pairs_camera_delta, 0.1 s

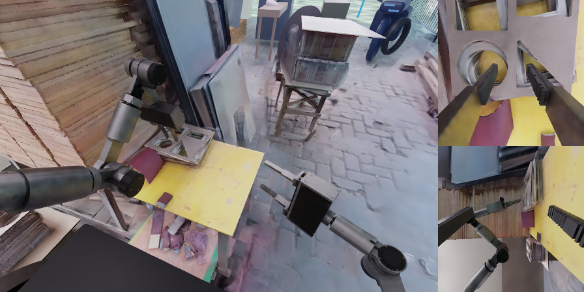R 136 87 595, -69 -46 56, 1 76 64, 92. L -183 -34 800, 13 56 82, 90 28 -33, 36. Base. Head 23 40. Camera 590, 0 -77 -64

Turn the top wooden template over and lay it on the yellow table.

R: position x=+0 y=+0 z=+0 | L: position x=+1 y=+5 z=+5 rotation rx=+0.1 ry=+0.1 rz=-0.1 grip=-2 | head pan=-0.1 tilt=+0.0
